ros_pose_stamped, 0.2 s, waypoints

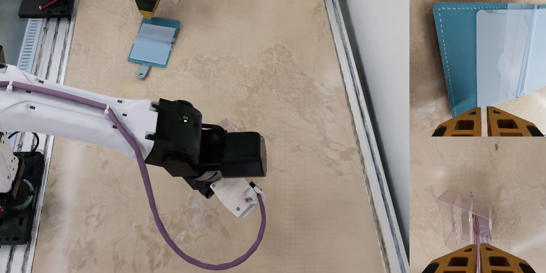R 428 -290 120, 30 28 -91, -70 -59 -41, 0. L 255 185 39, -10 -41 -91, -22 -88 42, 0. Camera 382 -537 753, 2 44 -90, 100 -3 1
right_pose: {position: {x: 0.4281, y: -0.2900, z: 0.1203}, orientation: {x: -0.887, y: 0.412, z: -0.080, w: 0.193}}
right_gripper: {position: 0.0000}
left_pose: {position: {x: 0.2546, y: 0.1854, z: 0.0389}, orientation: {x: 0.969, y: -0.120, z: -0.028, w: 0.213}}
left_gripper: {position: 0.0000}

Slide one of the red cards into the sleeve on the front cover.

right_pose: {position: {x: 0.4210, y: -0.2847, z: 0.1380}, orientation: {x: -0.916, y: 0.349, z: -0.080, w: 0.182}}
right_gripper: {position: 0.0020}
left_pose: {position: {x: 0.2547, y: 0.1855, z: 0.0389}, orientation: {x: 0.969, y: -0.121, z: -0.027, w: 0.213}}
